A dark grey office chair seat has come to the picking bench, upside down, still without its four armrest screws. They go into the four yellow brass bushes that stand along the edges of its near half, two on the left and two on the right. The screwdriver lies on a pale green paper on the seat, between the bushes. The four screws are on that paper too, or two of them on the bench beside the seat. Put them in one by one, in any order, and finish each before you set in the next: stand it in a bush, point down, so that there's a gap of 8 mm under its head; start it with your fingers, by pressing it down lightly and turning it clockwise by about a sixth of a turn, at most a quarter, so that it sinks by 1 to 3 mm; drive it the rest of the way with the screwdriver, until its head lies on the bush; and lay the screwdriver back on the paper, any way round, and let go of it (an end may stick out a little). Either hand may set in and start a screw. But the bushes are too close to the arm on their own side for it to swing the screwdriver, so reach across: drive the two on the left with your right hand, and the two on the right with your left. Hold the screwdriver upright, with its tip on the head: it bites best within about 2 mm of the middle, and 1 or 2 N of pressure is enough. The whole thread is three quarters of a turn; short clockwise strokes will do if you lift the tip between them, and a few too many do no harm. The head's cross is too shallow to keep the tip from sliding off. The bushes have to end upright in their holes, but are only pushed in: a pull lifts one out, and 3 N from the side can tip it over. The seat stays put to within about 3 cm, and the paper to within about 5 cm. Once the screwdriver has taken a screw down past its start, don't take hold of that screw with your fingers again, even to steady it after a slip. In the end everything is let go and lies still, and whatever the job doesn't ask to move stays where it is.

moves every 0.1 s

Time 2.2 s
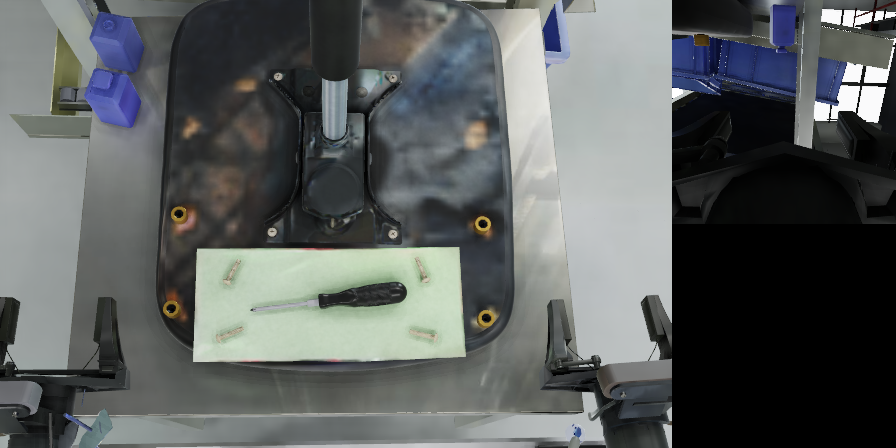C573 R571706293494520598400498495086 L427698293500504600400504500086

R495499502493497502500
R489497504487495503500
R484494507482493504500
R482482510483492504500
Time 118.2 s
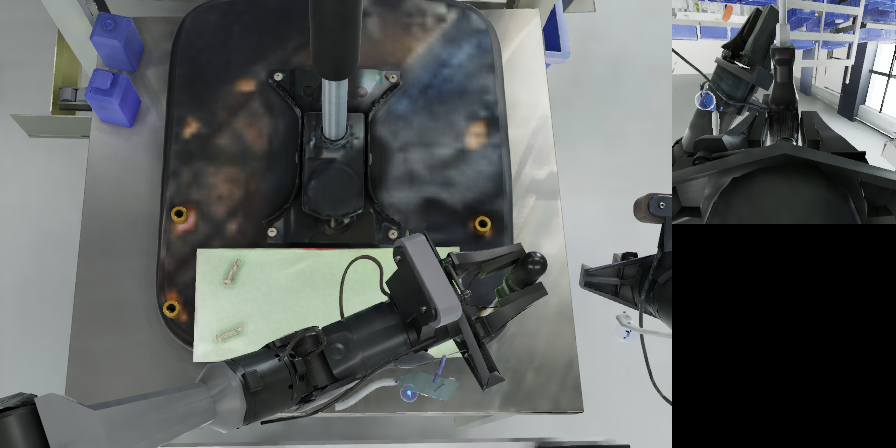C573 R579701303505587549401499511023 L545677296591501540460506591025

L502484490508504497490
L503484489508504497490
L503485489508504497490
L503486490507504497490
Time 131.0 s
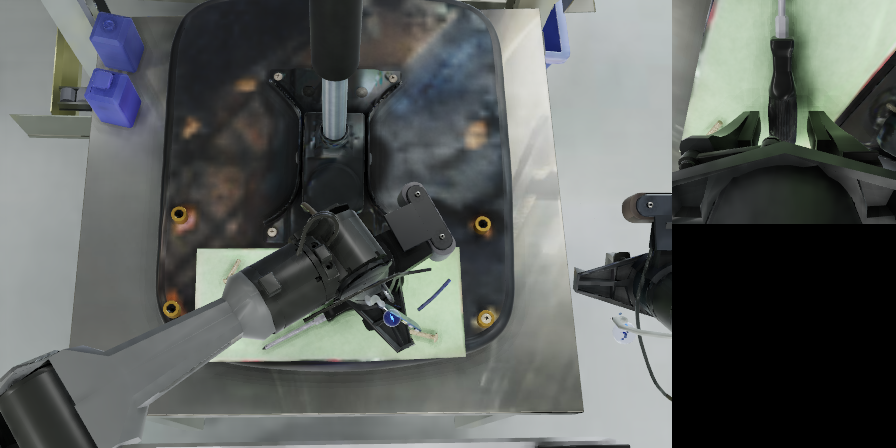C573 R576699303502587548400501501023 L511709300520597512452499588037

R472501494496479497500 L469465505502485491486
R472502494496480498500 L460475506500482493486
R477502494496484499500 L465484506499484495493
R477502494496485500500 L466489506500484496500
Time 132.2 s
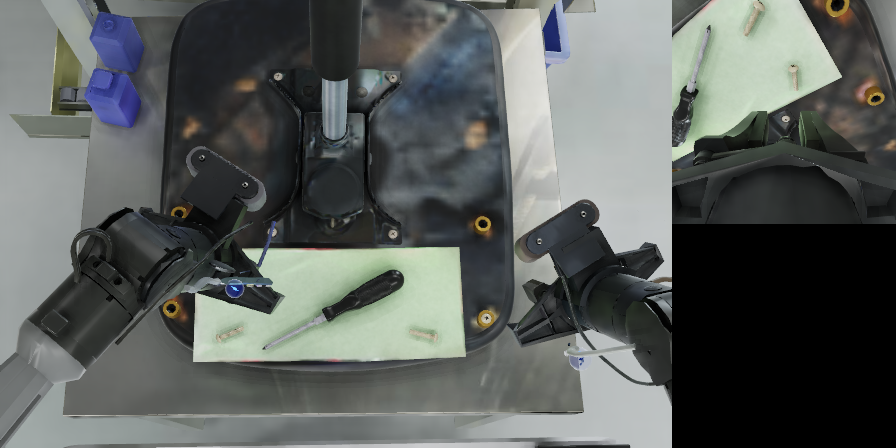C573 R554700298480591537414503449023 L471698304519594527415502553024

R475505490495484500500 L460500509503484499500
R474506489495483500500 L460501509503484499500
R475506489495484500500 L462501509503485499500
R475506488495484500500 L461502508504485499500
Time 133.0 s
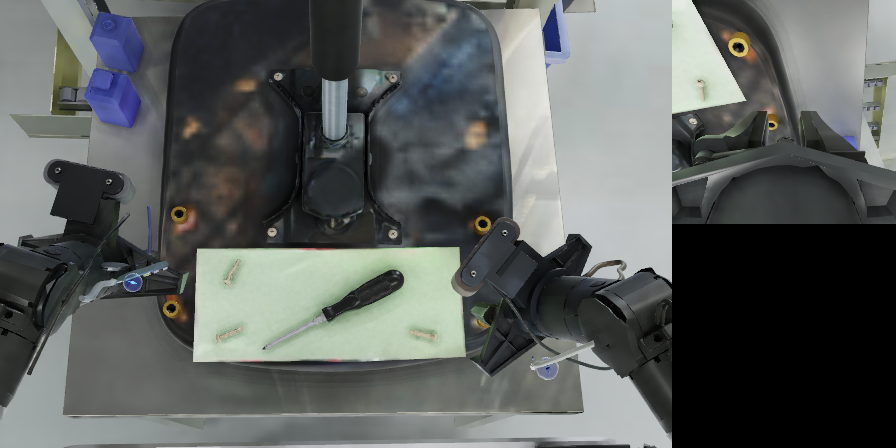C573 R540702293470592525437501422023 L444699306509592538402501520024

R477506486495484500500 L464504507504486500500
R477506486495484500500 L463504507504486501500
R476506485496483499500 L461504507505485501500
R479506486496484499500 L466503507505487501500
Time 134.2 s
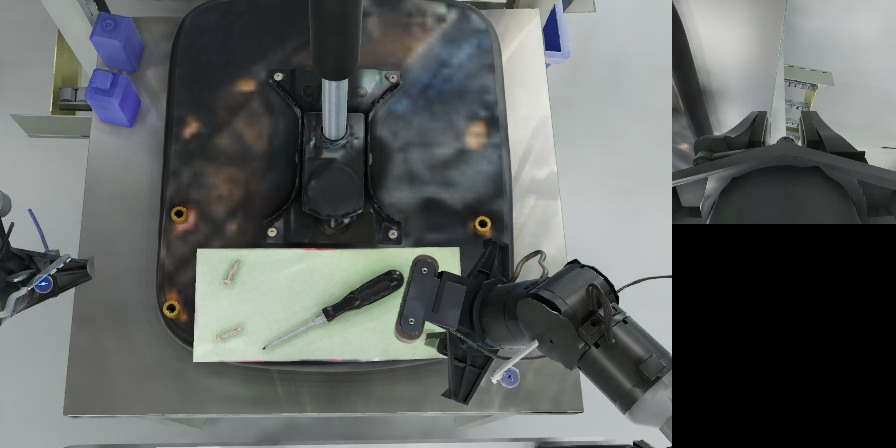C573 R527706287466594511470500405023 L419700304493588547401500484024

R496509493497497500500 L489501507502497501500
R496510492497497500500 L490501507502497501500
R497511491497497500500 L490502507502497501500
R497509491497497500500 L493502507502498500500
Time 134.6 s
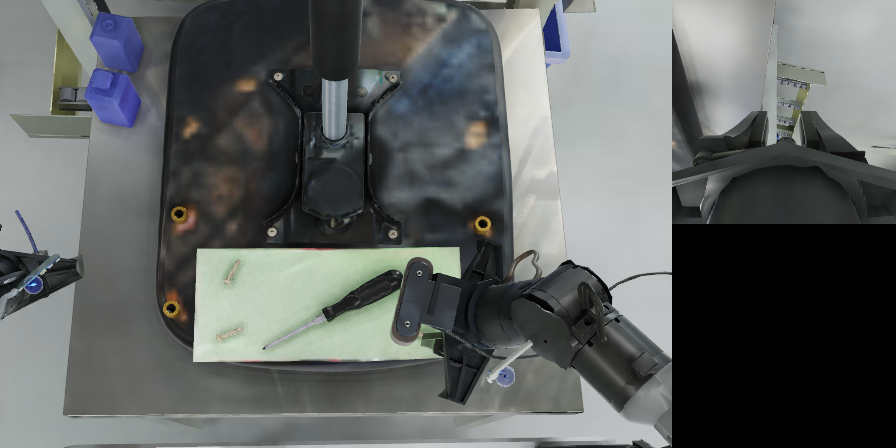C573 R526707288466593511472501404023 L416700304490587548402500480024

R498507491496498500500 L495501508
R499506491496498500500 L498501508
R499505492496499499500 L500501508
R500505492496499499500 L500501508
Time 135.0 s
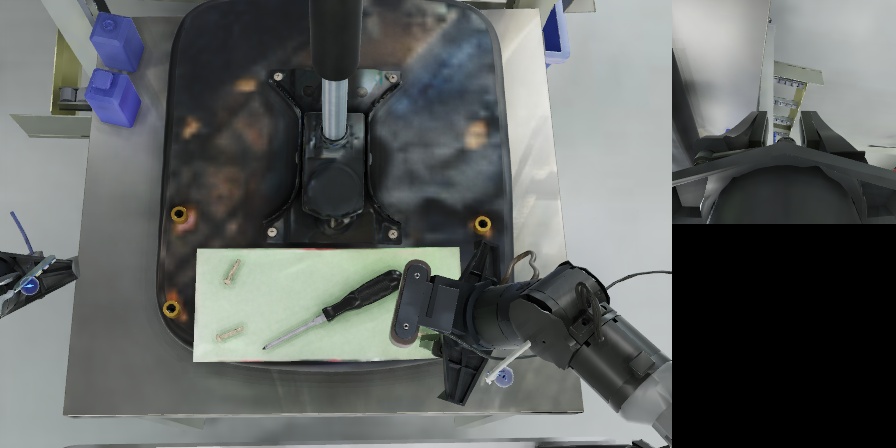C573 R526708287466593510473501404023 L415700304489587548402499479024

R500505492496499500500 L500501508
R500504493497500500500 L500501507
R501503494 L500502505
R501501496 L500502504
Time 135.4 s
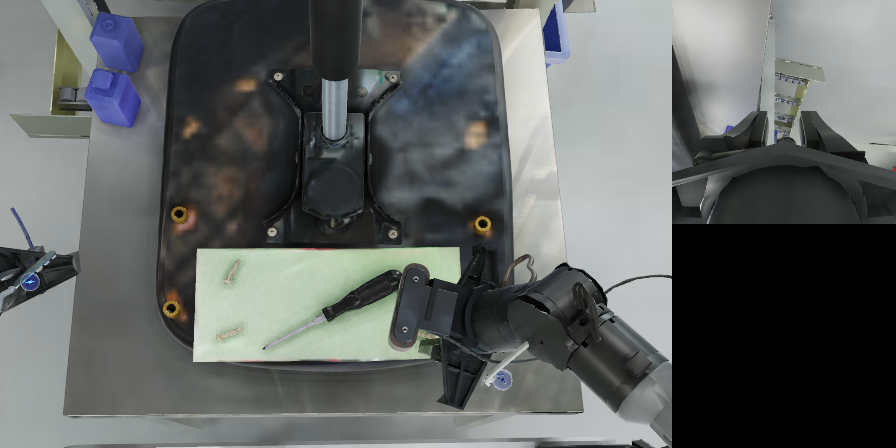C573 R526709286466594509473499404023 L415701305490587549402500480024

R501500498 L500500502
R500500498
hold
hold
hold
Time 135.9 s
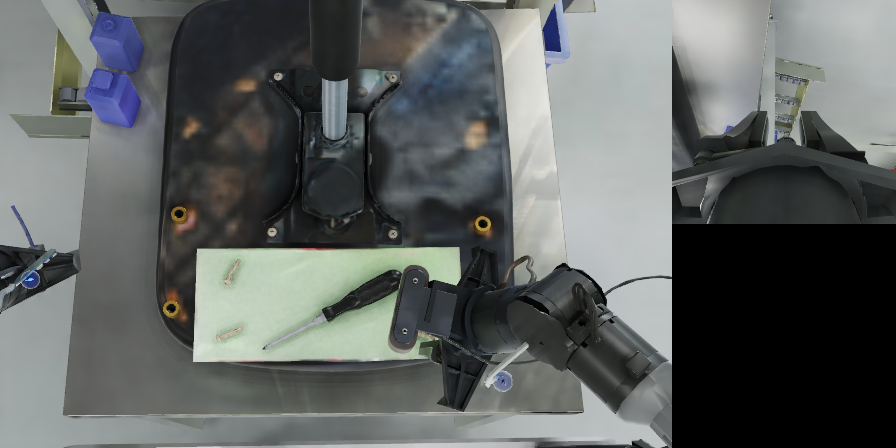C573 R526709285466594508474499404023 L415701306490587549402500480024

hold
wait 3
R501504500
R501507500
R500509501
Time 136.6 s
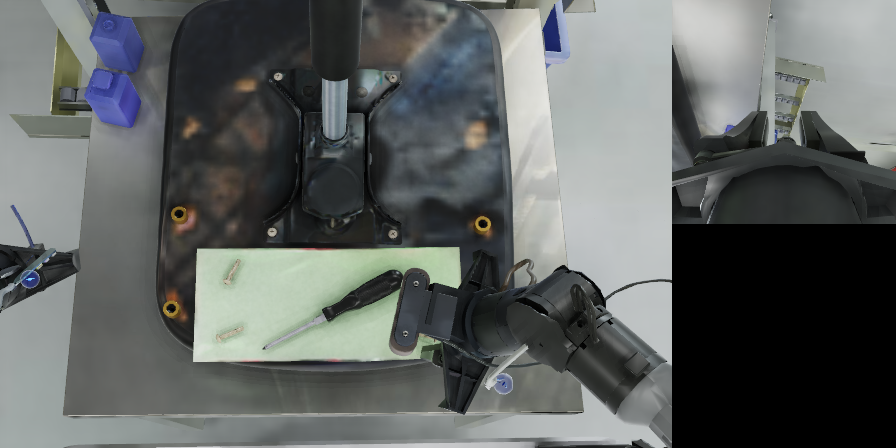C573 R526710285467594507473497404023 L415700306490587549402500480024

R499507503
R498507504
R498508504
R498506504
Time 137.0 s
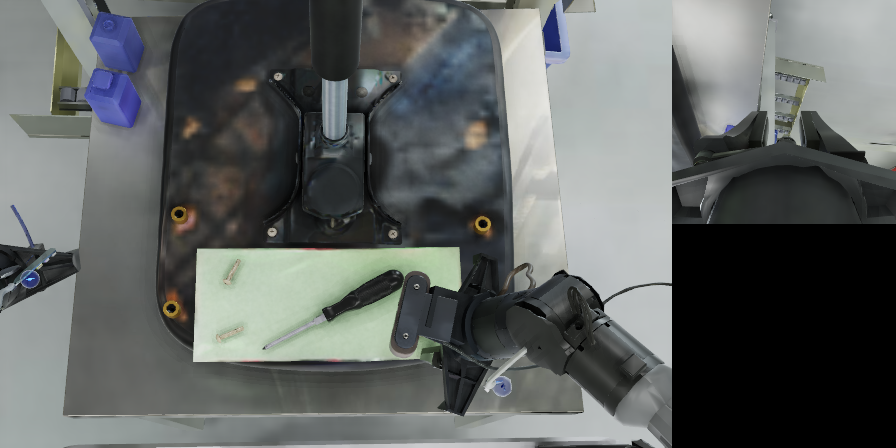C573 R526713284466594507473497404023 L415700306490587549402500480024

R498505504
R498505504
R498504504501499500495
R498503504501499500495
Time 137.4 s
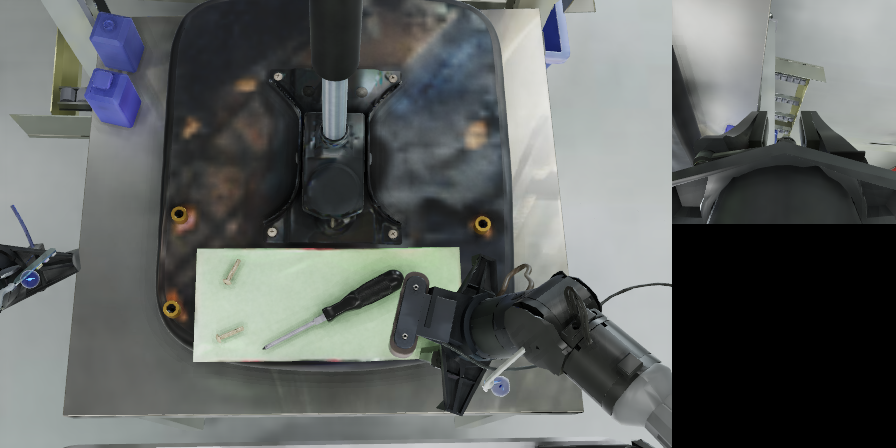C573 R526714285466594507473497404021 L415700306490587549402500480024

R499502503501499500494
R499501503501499500494
R499501503501499500494
R499501503501499500494
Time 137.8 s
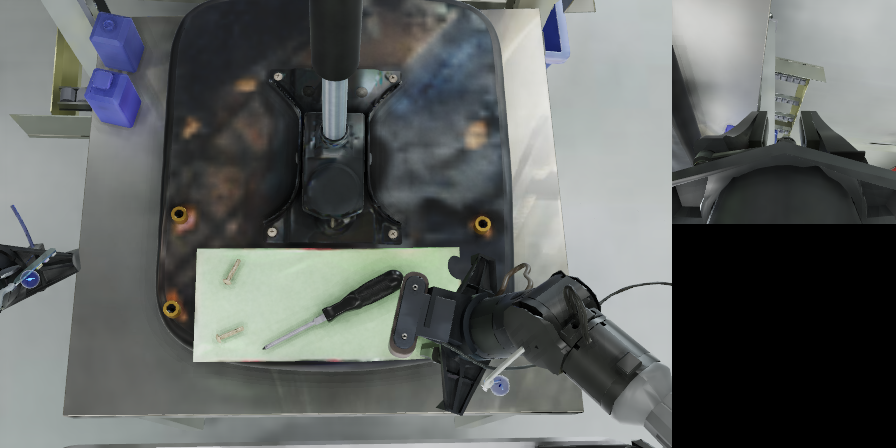C573 R526714285466594507473498404012 L415700306490587549402500480024

R499501503501500500495
R499501502501500500495
R500501501500500500495
R500501501500500500495
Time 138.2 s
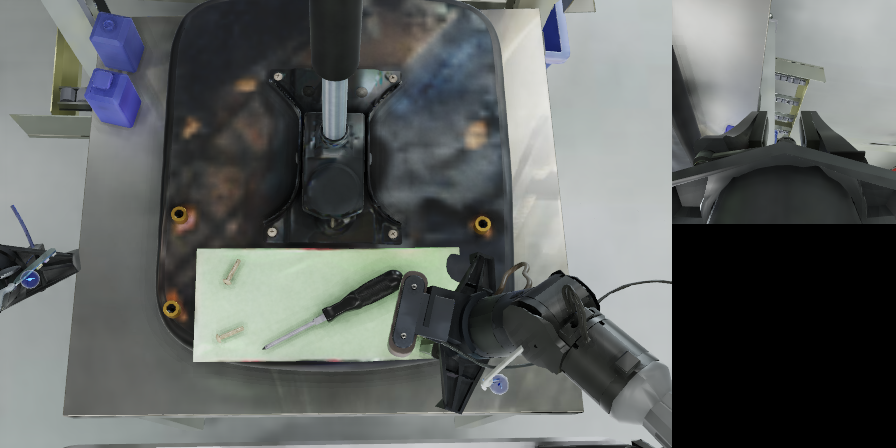C573 R526714285466594508474498404008 L415700306490587549402500480024

R500501501500500500495
R500501501500500500495
R500500501500500500507
hold
hold
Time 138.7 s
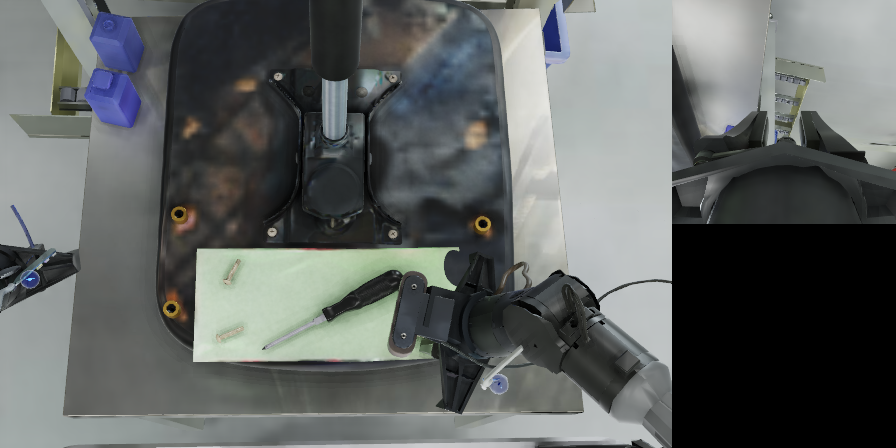C573 R526714285466594507474498403008 L415700306490587549402500480024

hold
R500490501
R500479500499501500500
R501479501496508502500
R502482501493514504500
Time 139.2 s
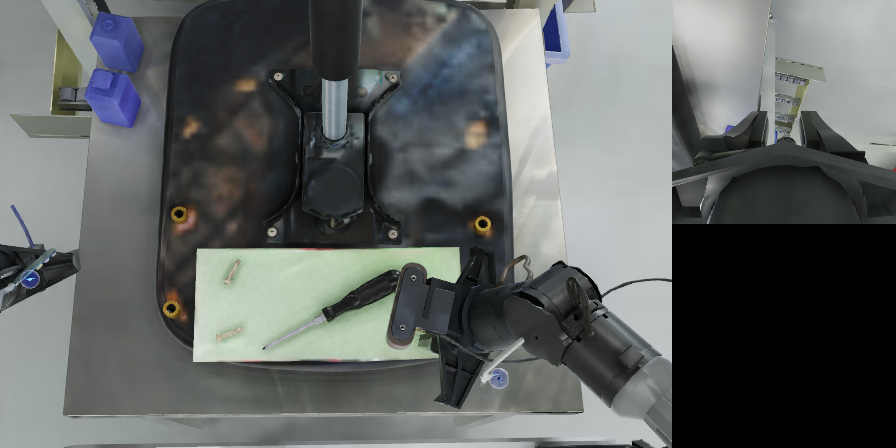C573 R526711286466594507471496405008 L415700306490587549402500480024

R503488501490518506500
R501489500489519507500
R500489500488519507500
R500490500488520507500
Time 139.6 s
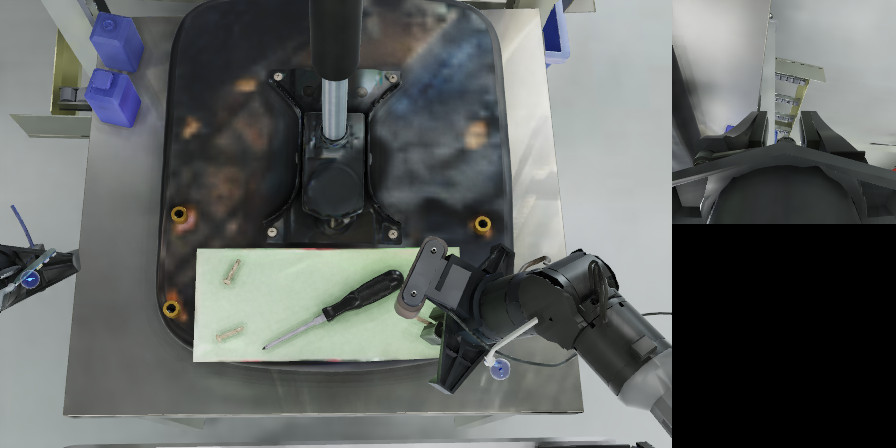C573 R526709288462592504452484414008 L415700306490587549402500480024

R500491501488520507500
R500492501488520507500
R500492501487519507500
R499492500487519508500
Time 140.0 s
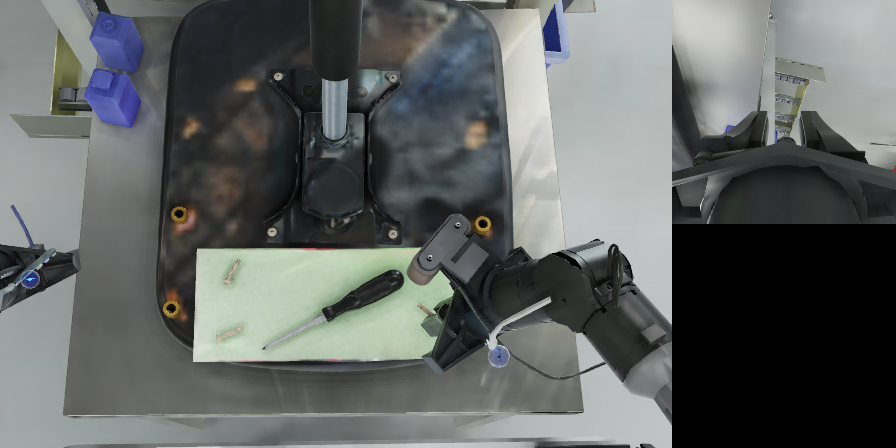C573 R527708289457590503435471430008 L415700306490587549402500480024

R499492500487519508500
R499492500487518508500
R499493500486518508500
R499493499486518508500
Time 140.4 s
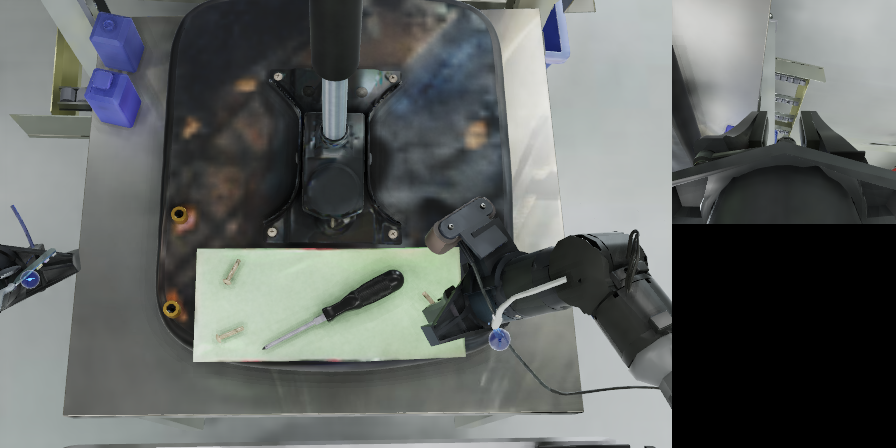C573 R527707292451587502424459449008 L415700306490587549402500480024

R499493499486518508500
R499493498486518509500
R499494498485518509500
R499495498485518509500
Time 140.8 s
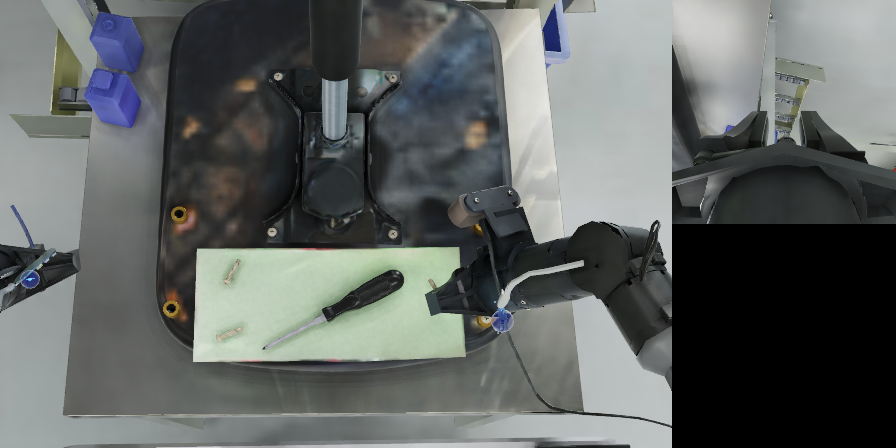C573 R528707295447585504419450469008 L415700306490587549402500480024

R498495498485518509500
R498494497485517509500
R498493497485517510500
R498493498485517510500
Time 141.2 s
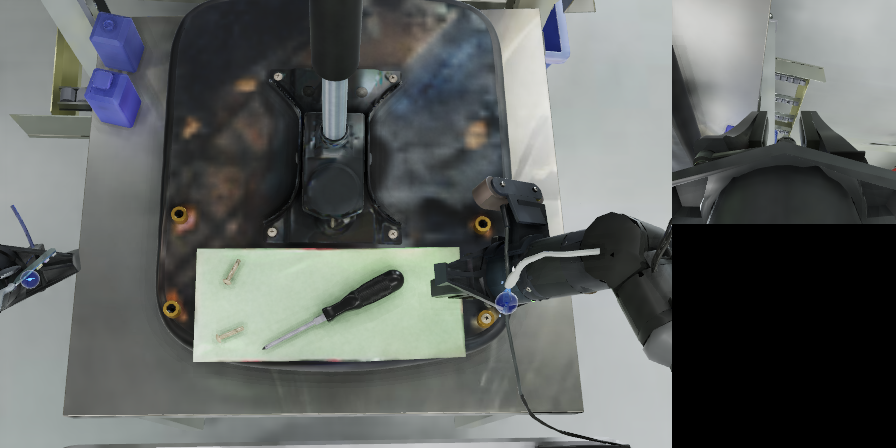C573 R529707297442581505418442493008 L415700306490587549402500480024

R498493497485517511500
R498493497484517511500
R497492497485517511500
R497491498485516511500
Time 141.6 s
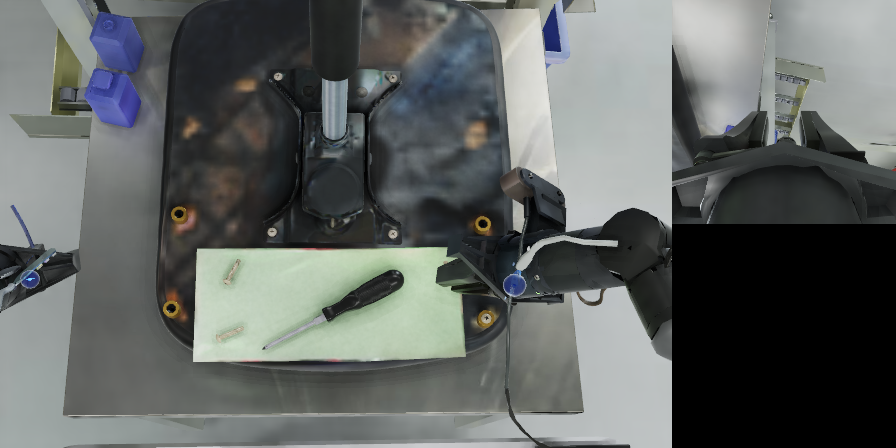C573 R530706300437577509425437521008 L415700306490587549402500480024

R497490498485516512500
R497489499485516512500
R496488498485516513500
R496488498485516513500
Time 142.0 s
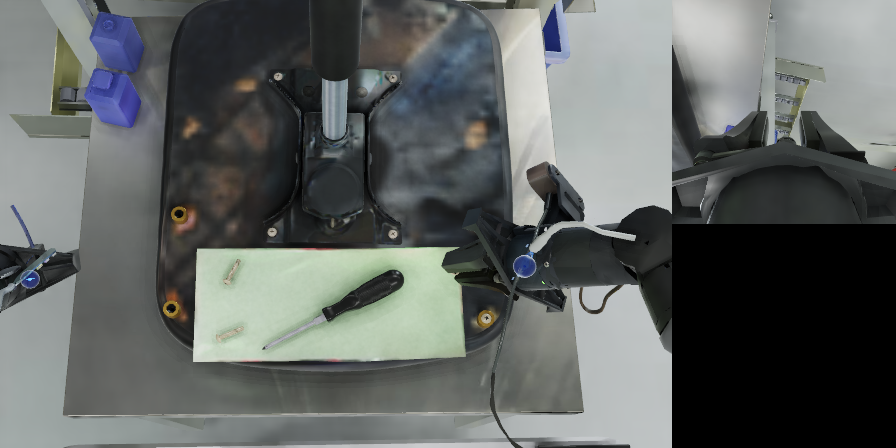C573 R532705303433573513437435544008 L415700306490587549402500480024

R496488498486516514500
R496487499486516514500
R496487499486515514500
R497486500486515514500
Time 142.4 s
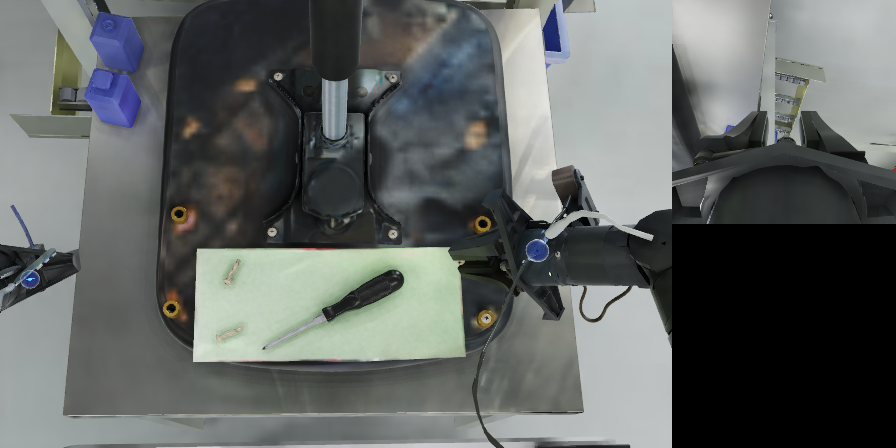C573 R533704306430569518455437563008 L415700306490587549402500480024

R497486501487515514500
R497486501487516515500
R496486501487515515500
R497486501487516515500
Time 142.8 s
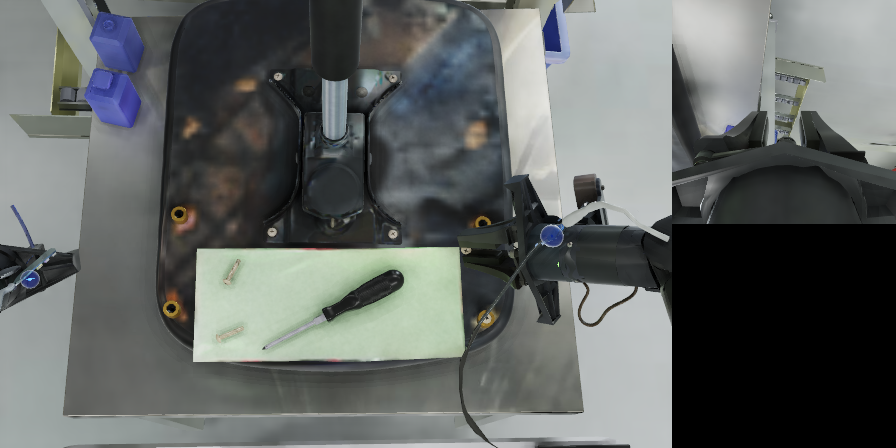C573 R535703309428565524475443578008 L415700306490587549402500480024

R497485502488515515500
R498485503488516516500
R498484503488515516500
R497485503488515516500
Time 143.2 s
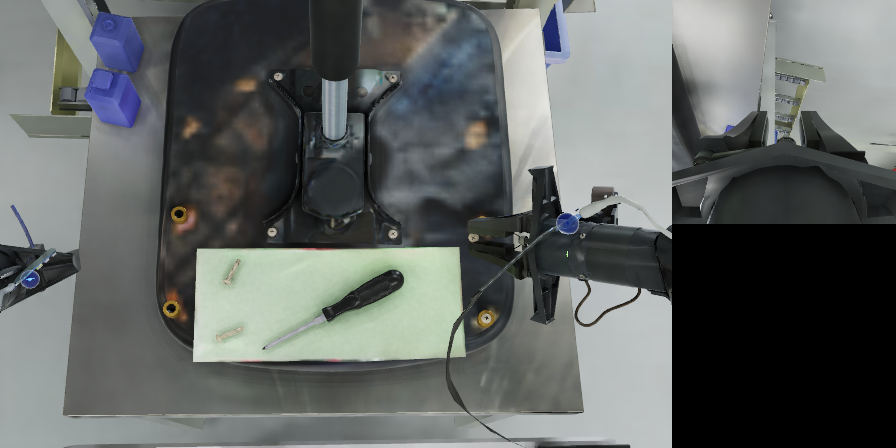C573 R537702312427561531497452588008 L415700306490587549402500480024

R497485502489515517500
R497485502489515517500
R498485502489514517500
R498484502489514517500
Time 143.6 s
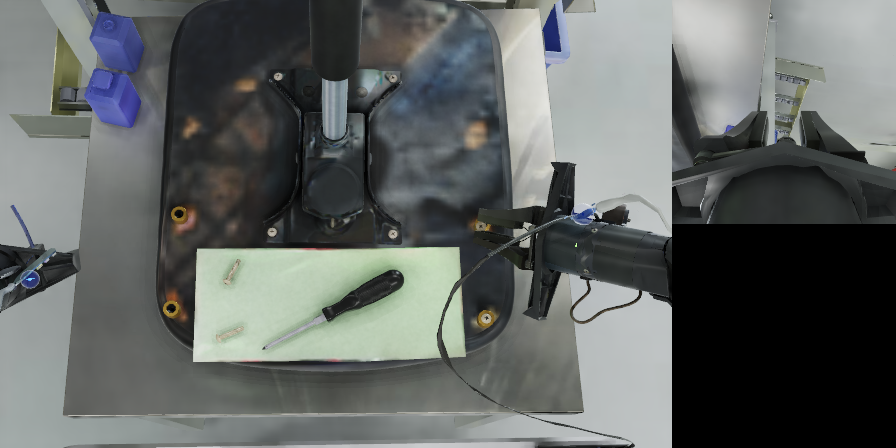C573 R540702315427557538520464591008 L415700306490587549402500480024

R497484502490514518500
R497485502490514519500
R497485502490513519500
R497484501490513519500
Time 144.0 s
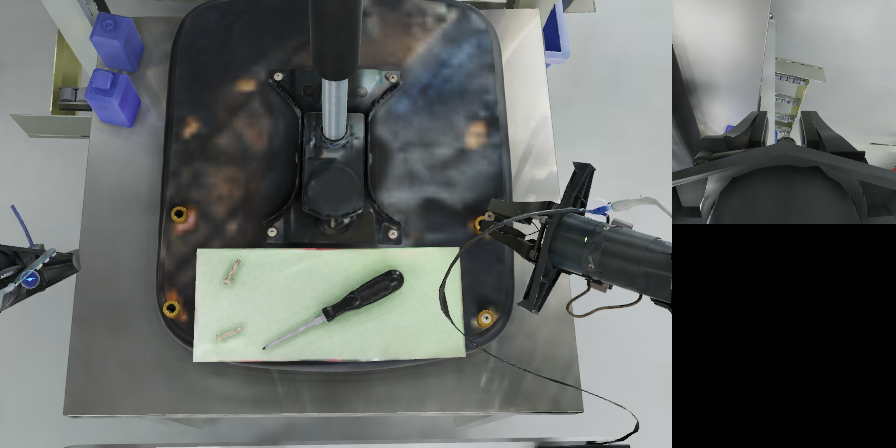C573 R542702318429553545541479589008 L415700306490587549402500480024

R496485501490512519500
R496486500489512520500
R494488499492508517500
R492491497495504514500
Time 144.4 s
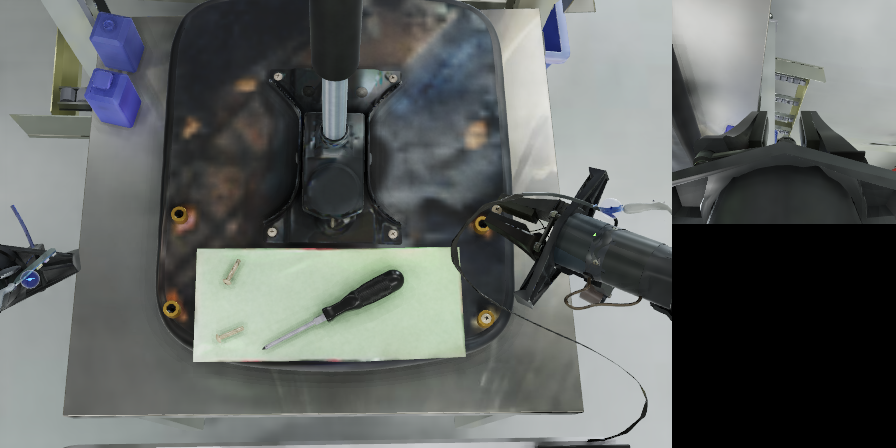C573 R544703319430551550555494583008 L415700306490587549402500480024

R491493496498502512500
R490493495499500511500
R490490495500499510500
R490487496502497508500
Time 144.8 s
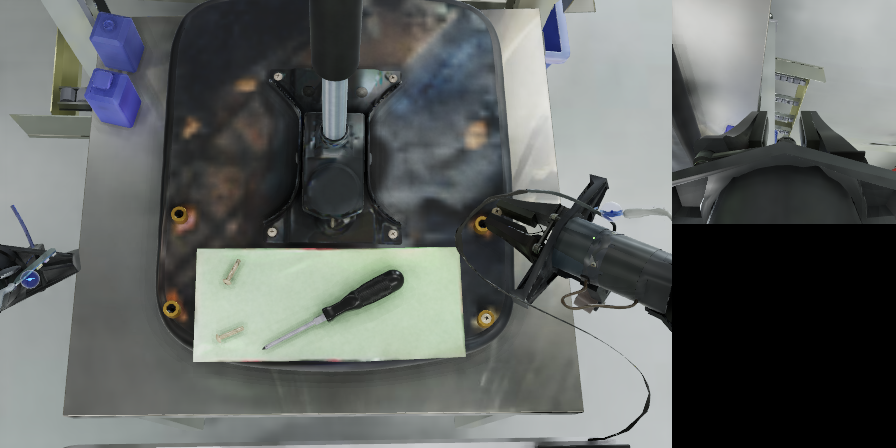C573 R544705319431550552560500580008 L415700306490587549402500480024

R489485495502497508500
R489484495503496507500
R488484495503496507500
R488484495503496507500
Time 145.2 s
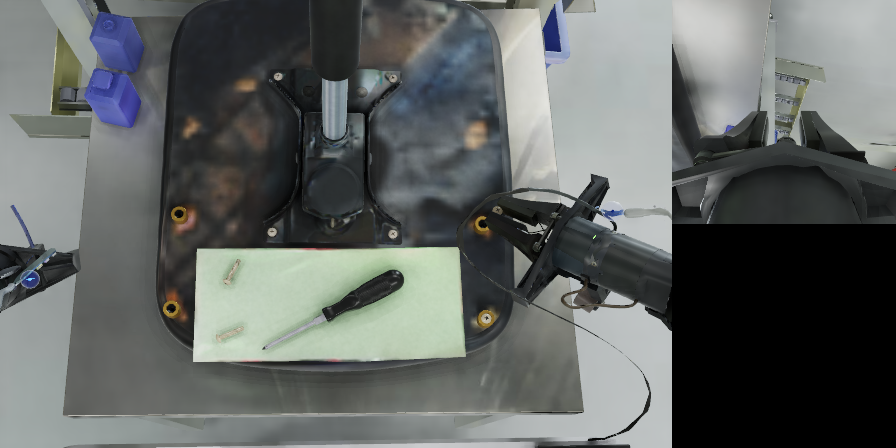C573 R544705320431549553561500580008 L415700306490587549402500480024

R489485494502496507500
R490488494502496505500
R492491494502496504500
R495494496501498502500
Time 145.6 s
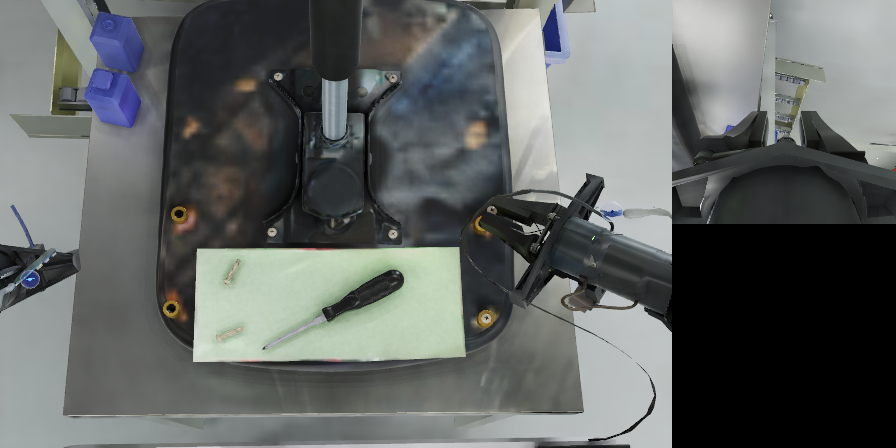C573 R542702319427545551558502581008 L415700306490587549402500480024

R497497498
hold
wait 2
R500503500
R500506500
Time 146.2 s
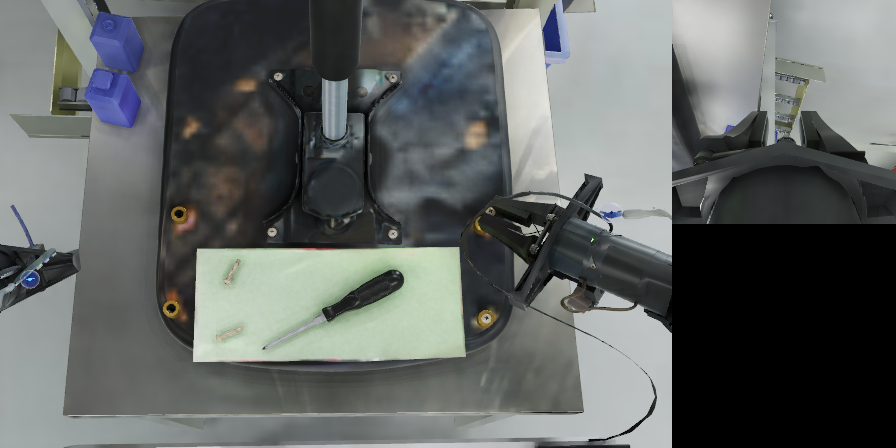C573 R542702318426544551558502582008 L415700306490587549402500480024

R500507500
R501508501
R501509502
R501509502
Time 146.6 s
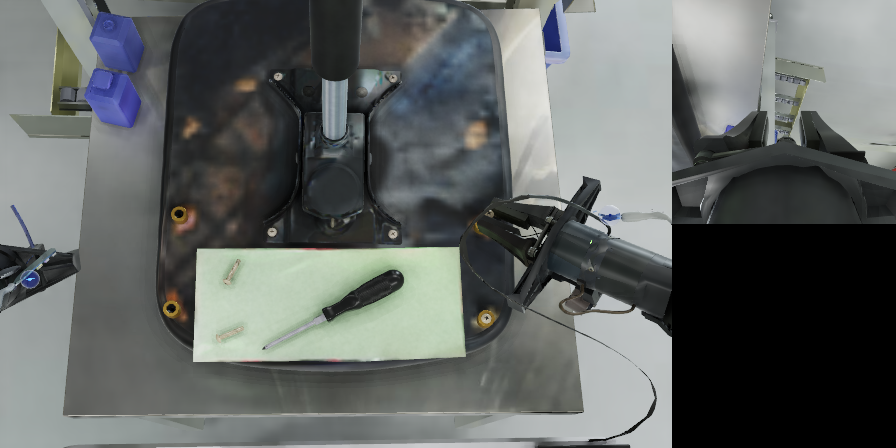C573 R542703318426544551558502582008 L415700306490587549402500480024

R501509502
R501508501
R502507501
R502506501
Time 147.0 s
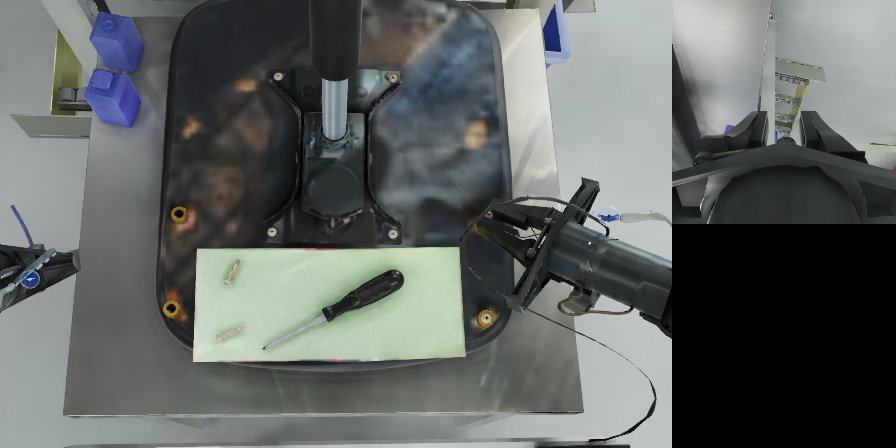C573 R541704318426544551557502582008 L415700306490587549402500480024

R502506502
R502505502
R502505501
R502504501
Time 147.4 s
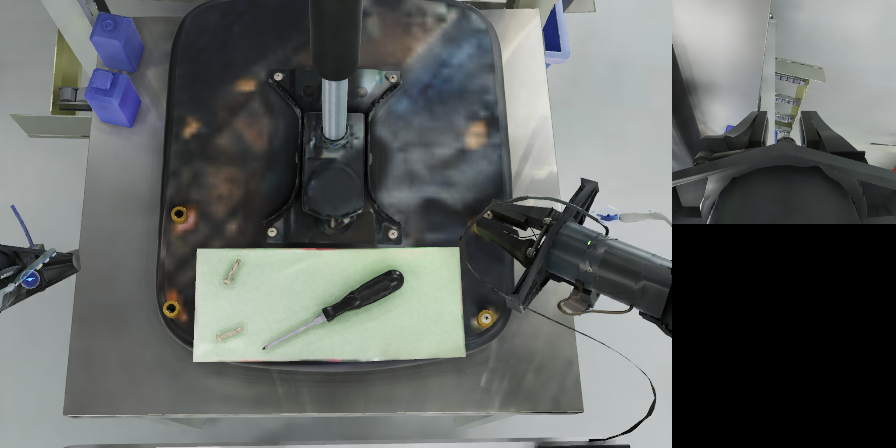C573 R542704318426544551557502582008 L415700306490587549402500480024

R501503501
R501502501
hold
hold
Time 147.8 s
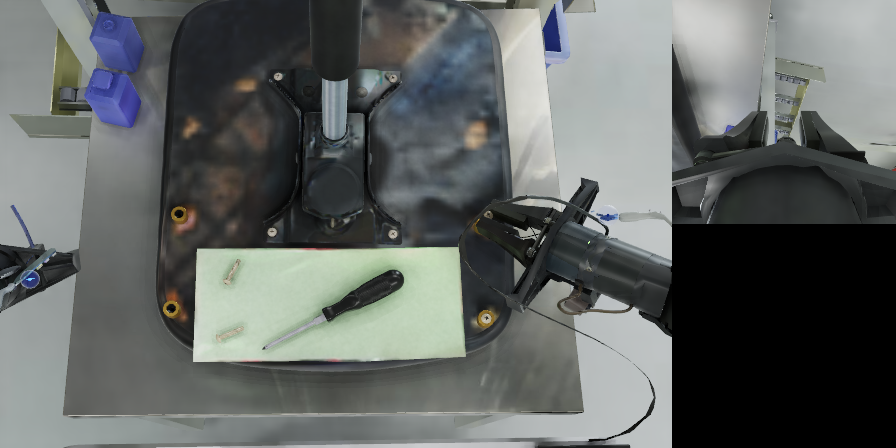C573 R542705318426544551558502582008 L415700306490587549402500480024

hold
R500502500
R500505500
R500506500
R500505500
R500503500
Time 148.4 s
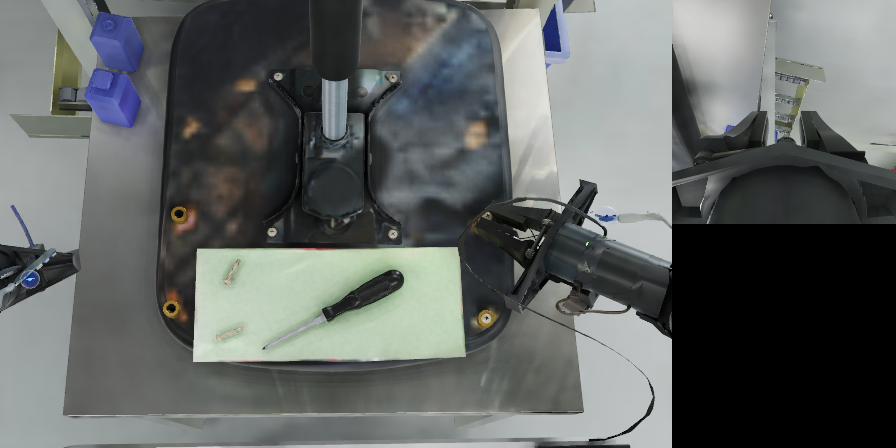C573 R542706318426545551558502582008 L415700306490587549402500480024

R500503500
hold
hold
hold
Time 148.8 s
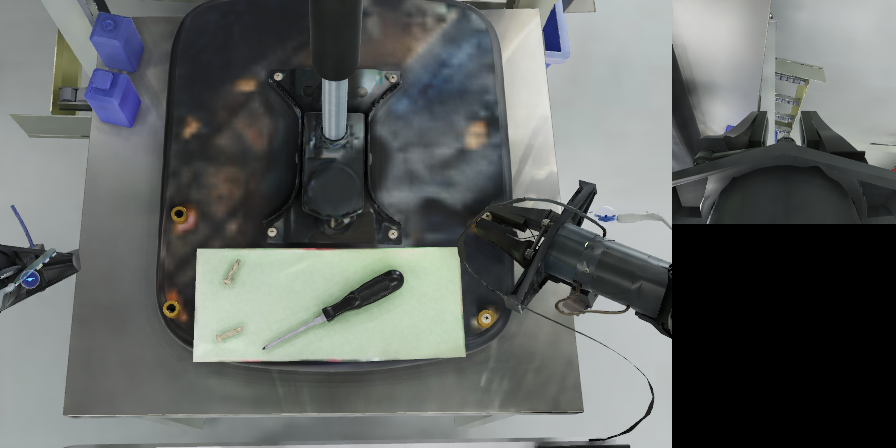C573 R542707319426545551558502582008 L415700306490587549402500480024

hold
R500501499
R500502499
R500502500
R500502500
R500503500
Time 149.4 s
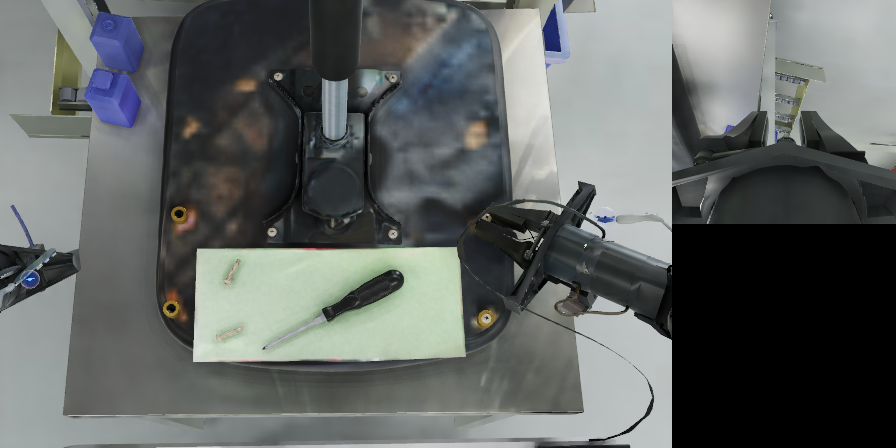C573 R542708318426545551558502582008 L415700306490587549402500480024

R500503499
R500502500500500501517
R500501500500500501517
R500500500500500500510
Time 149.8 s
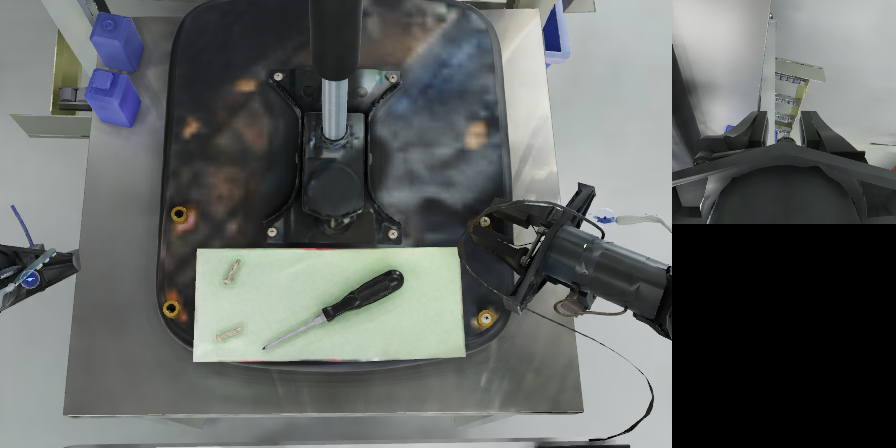C573 R542709319426544551558502581023 L415700306490587549402500480024

hold
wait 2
R500487500500501501500
R501475502
R501469502503498497500
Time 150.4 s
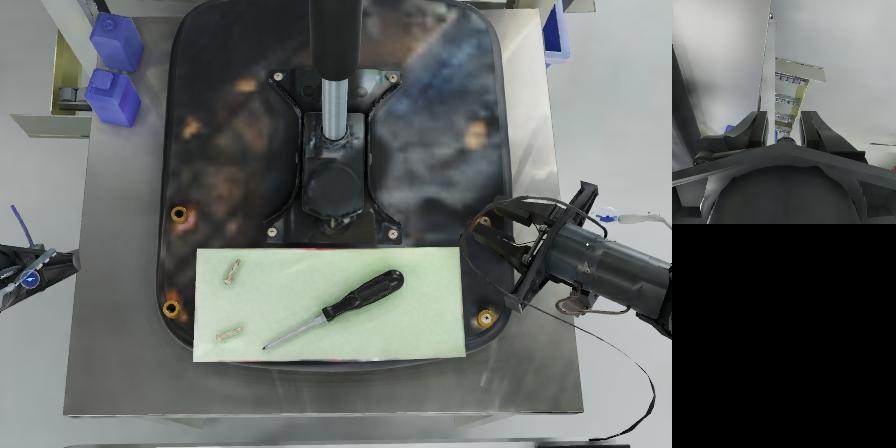C573 R542706319427544552559503581023 L415700306490587549402500480024

R500468503507494492500
R498475501511490488500
R497482500512487486500
R496487499513486485500
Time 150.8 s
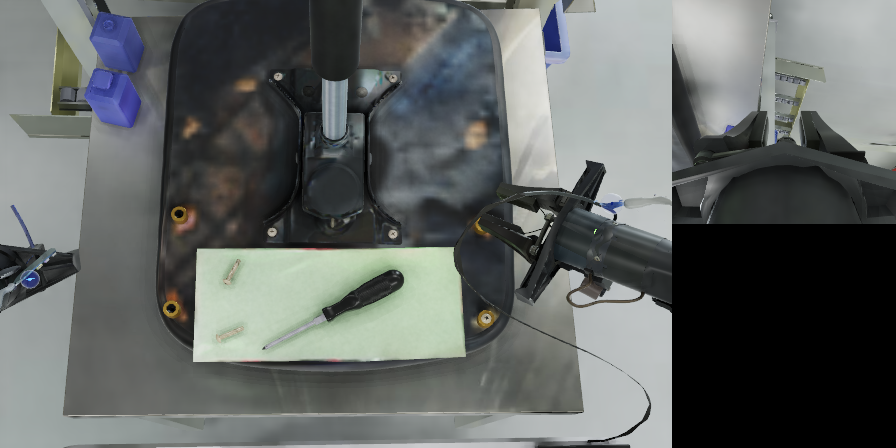C573 R542699319427548548550490586023 L415700306490587549402500480024

R496489499514485484500
R496490500514485484500
R497491500514484484500
R497493501515484485500
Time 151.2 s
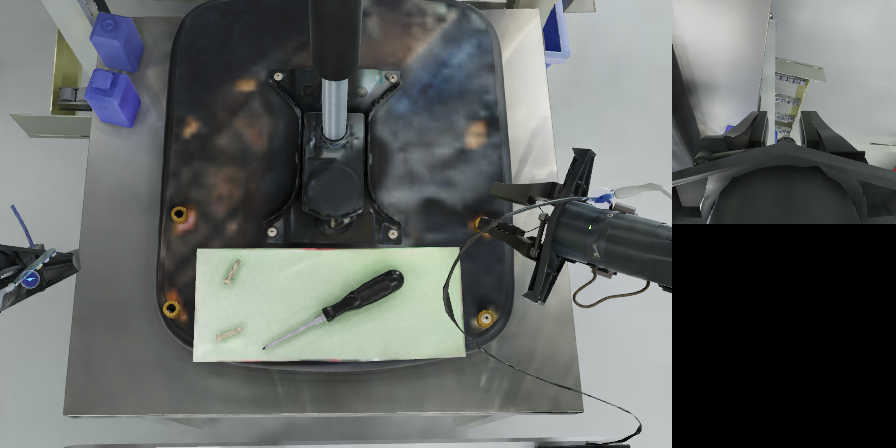C573 R541697318426554541531472591023 L415700306490587549402500480024

R498494502515484485500
R498496502514485485500
R499498503514485485500
R500499504514485485500
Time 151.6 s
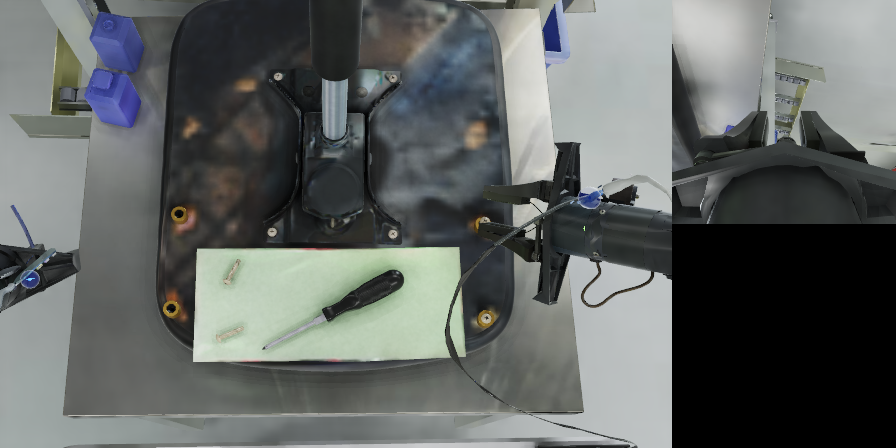C573 R539696317427559535509457590023 L415700306490587549402500480024

R500500505514485486500
R500500506514485486500
R500500506514484486500
R501501506514484485500
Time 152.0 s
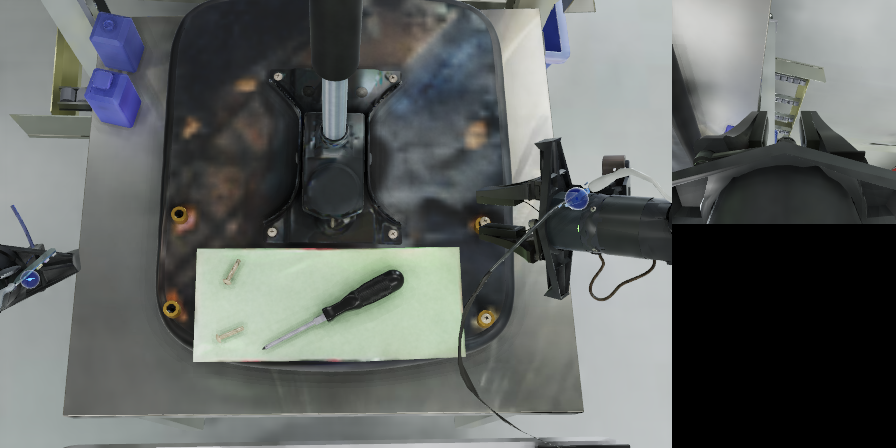C573 R539697316429564529485446583023 L415700306490587549402500480024

R501501506515484485500
R501501507515484486500
R501501507515484486500
R502501508515484486500
